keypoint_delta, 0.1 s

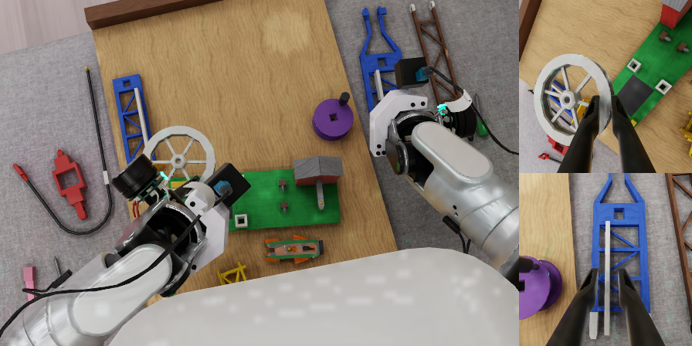R 180 735 245, -8 79 61, 99 1 12, 17. L -72 640 112, 15 82 56, 65 34 -67, 9. Camera 781, 0 98 20, 100 0 0

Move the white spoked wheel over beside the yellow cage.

R500500500504500500495500499 L498499485492495509504501496
